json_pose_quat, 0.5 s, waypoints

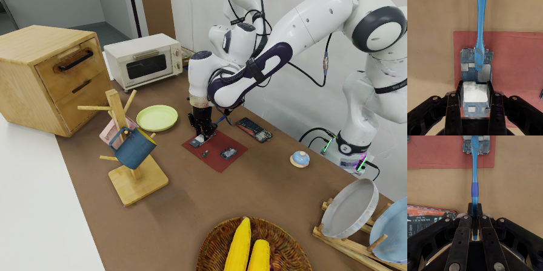R 339 -12 57, 22 3 -97, 17 -99 1, 9. L 489 10 14, 0 0 -100, -19 98 0, 39. Camera 898 574 638, -44 -60 -67, -80 59 0
{"right": {"position": [0.339, -0.012, 0.057], "rotation": [0.006, -0.990, -0.084, -0.112], "gripper": 0.009}, "left": {"position": [0.489, 0.010, 0.014], "rotation": [0.001, 0.096, -0.995, 0.001], "gripper": 0.039}}

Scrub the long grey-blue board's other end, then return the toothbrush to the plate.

{"right": {"position": [0.347, -0.008, 0.051], "rotation": [0.009, -0.989, -0.087, -0.119], "gripper": 0.000}, "left": {"position": [0.488, 0.011, 0.010], "rotation": [-0.001, 0.084, -0.996, -0.001], "gripper": 0.000}}
